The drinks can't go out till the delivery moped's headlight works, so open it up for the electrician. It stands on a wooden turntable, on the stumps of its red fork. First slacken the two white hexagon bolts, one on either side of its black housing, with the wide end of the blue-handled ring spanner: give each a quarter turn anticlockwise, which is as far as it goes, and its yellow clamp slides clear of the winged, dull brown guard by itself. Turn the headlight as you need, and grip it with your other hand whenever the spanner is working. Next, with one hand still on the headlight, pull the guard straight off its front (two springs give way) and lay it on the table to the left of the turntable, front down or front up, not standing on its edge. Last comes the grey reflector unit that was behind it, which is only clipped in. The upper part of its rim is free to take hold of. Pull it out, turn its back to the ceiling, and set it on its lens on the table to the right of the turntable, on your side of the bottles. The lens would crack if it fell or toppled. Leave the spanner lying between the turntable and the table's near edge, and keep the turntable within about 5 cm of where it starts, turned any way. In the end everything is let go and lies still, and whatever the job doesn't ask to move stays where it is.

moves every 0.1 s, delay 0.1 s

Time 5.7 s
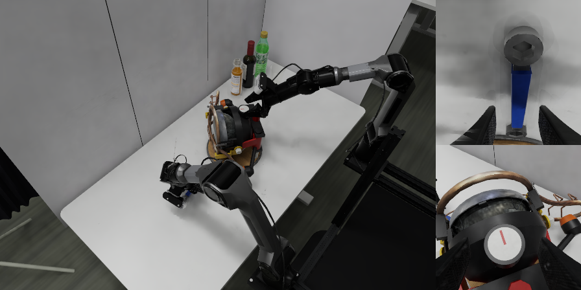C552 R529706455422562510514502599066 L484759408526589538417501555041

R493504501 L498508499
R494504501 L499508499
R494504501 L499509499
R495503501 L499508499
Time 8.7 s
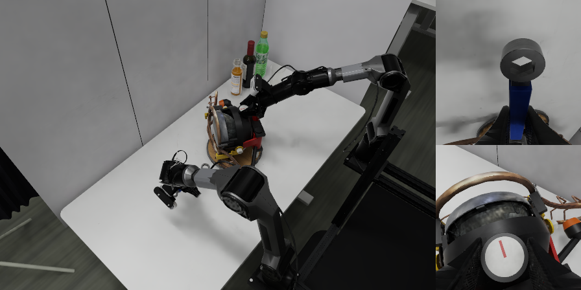C552 R525708455421561506509502600041 L480738399511589545431475567015

R498500499500487500490 L499459503512511523490
R498500499500487500490 L501461505511511523490
R498500498500491500490 L504462506511511524490
R499500498500494500490 L505463507511511524490
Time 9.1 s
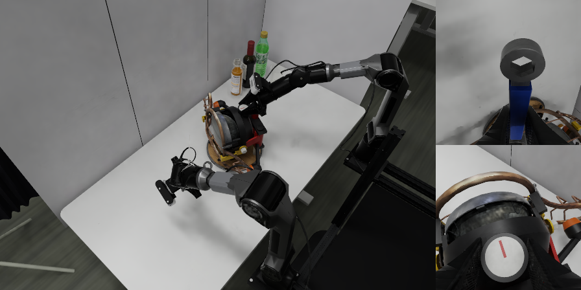C552 R525708456421561495495501600041 L481729397498585553448454572015

L508464509510512525490
L509464510510512525490
L511465511509512525490
L513465512509511525490
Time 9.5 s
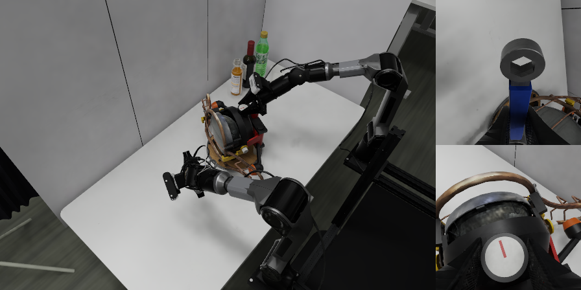C552 R525708456421561493492501600041 L484722398486578561471438573015

L514466512509511525490
L515466512509510525490
L517467513509510525490
L518467514509510525490
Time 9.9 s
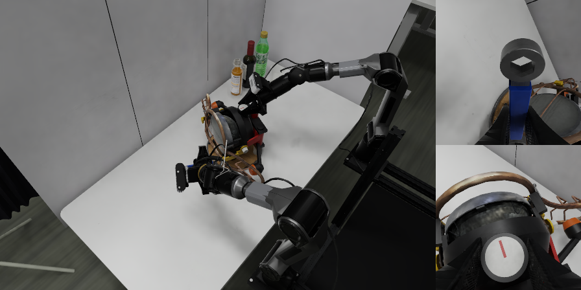C552 R525708456421561493492501600041 L490716401476570568497430571015

L519468515508510526490
L520468515508510526490
L521469516507509526490
L522469516506509526490
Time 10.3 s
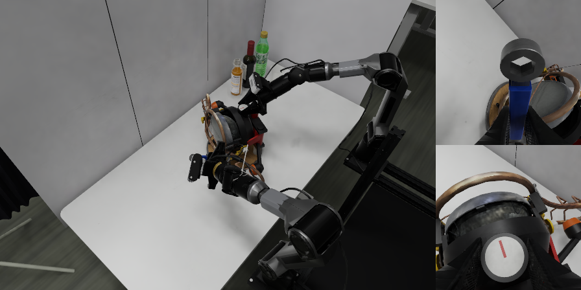C552 R525708456421561493492501600041 L498710404469559575525429566015

L523470517505509525490
L523471517504509525490
L523472517502508525490
L523473517500508525490
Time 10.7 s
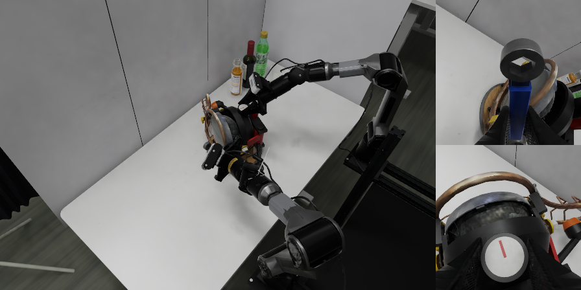C552 R525708456421561493492501600041 L507706409465549580550438560015

L523475516498507525490
L523477515497507523490
L522478517495507523490
L522479518494507523490
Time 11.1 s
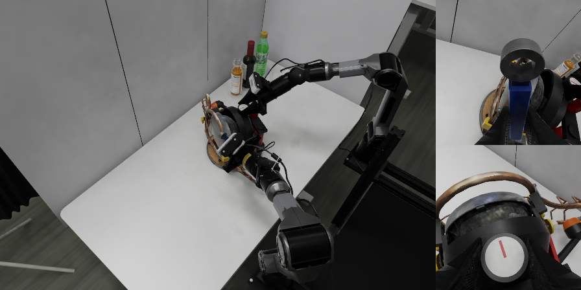C552 R525708456421561493492501600041 L515702414461544581571458557015

L522481518493506522490
L522482516493506522490
L522483515492506521490
L523484514492506521490
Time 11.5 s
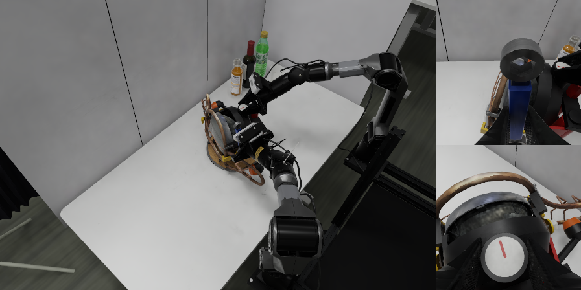C552 R525708456421561493492501600041 L523701418457543579583484553015

L522486513491505521490
L521487513491505521490
L521488512491505520490
L521489511491505520490
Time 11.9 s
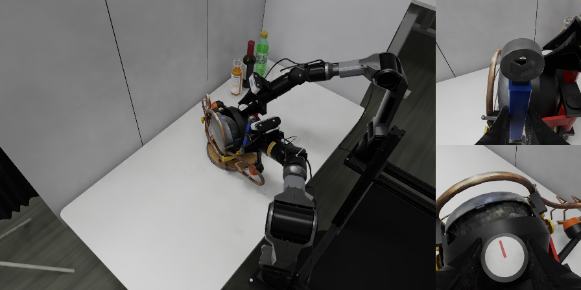C552 R525708456421561493492501600041 L530701421452543577587513547015

L522490510491504520490
L521491509491504520490
L520496509491503520490
L519501509491503520490
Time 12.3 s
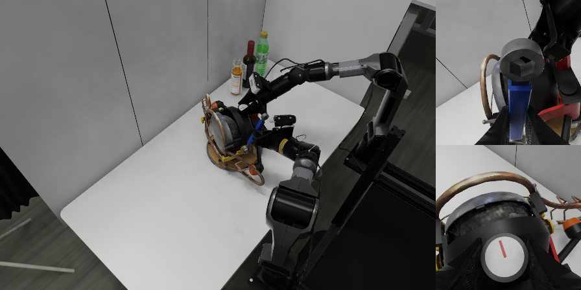C552 R525708456421561493492501600041 L536702423447542573584540538015

L515509509493501517490
L512512509496501514490
L509511509499501511490
L507503508501501507490
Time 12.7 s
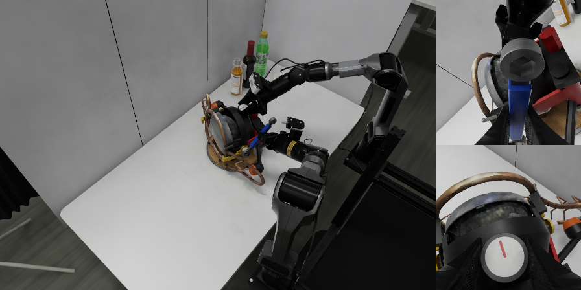C552 R525708456421561493492501600041 L540709425440540569574560529015

L506502507502500505490
L505501506502500503490
L505501506503500503490
L505499506503500502490
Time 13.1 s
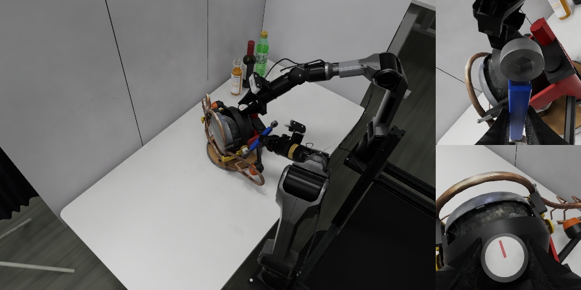C552 R525708456421561493492501600041 L541713426438538568570566527015

L505499506503500502490
L505498505503500502490
L505498505503500502490
L504497505504500502490
